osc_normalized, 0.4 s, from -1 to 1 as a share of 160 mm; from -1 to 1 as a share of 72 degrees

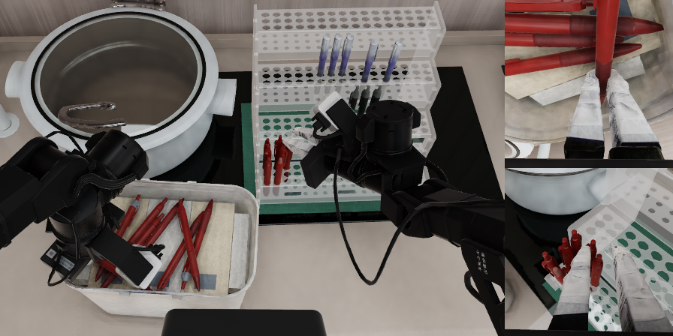R 472 -76 161, 62 68 -39, 74 -67 0, 21. L 287 207 139, 8 12 -99, -85 52 0, 9. Camera -1 -4 854, 52 -1 -86, 0 -100 2

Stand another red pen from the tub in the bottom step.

[-0.335, -0.152, 0.323, 0.117, 0.039, -0.056, 0.32, -0.005, 0.003, 0.177, -0.012, -0.018, 0.003, 1.00]
